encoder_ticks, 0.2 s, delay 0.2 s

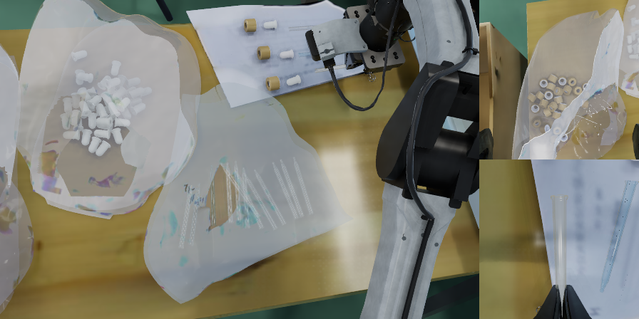R joints -12 147 138 -72 -3 -115, 520 -356 41, 16 2 -99, 96 21 16, 5. L joints 13 77 99 -83 7 11, 279 291 314, 50 -1 -87, -1 -100 0, 98. Camera 9 -5 707, 44 -20 -88, -9 -98 18
1907,3722,3613,1233,2011,743,5,2194,2924,3178,1100,2123,2177,98

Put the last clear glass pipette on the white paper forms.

1912,3740,3616,1232,2007,741,1,2194,2924,3178,1100,2123,2177,98
